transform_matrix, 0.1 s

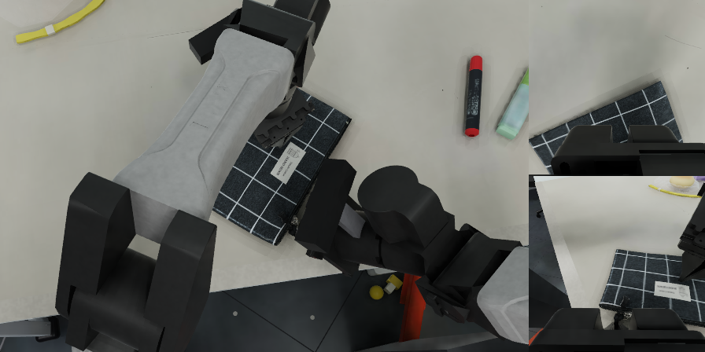R 243 -36 23, 44 66 -61, 84 -55 1, 6. L 377 -32 31, 19 4 -98, 38 -92 4, 0. Camera 113 47 687, 32 -7 -95, -21 -98 0
right matrix: 0.329 0.835 0.440 0.243 0.508 -0.549 0.663 -0.036 0.796 0.005 -0.606 0.023; gripper: 0.006
left matrix: 0.903 0.384 0.193 0.377 0.384 -0.923 0.038 -0.032 0.192 0.040 -0.981 0.031; gripper: 0.000

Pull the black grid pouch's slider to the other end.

right matrix: 0.342 0.821 0.457 0.229 0.491 -0.571 0.658 -0.027 0.801 -0.001 -0.599 0.029; gripper: 0.000
left matrix: 0.905 0.384 0.183 0.377 0.379 -0.923 0.063 -0.028 0.193 0.013 -0.981 0.020
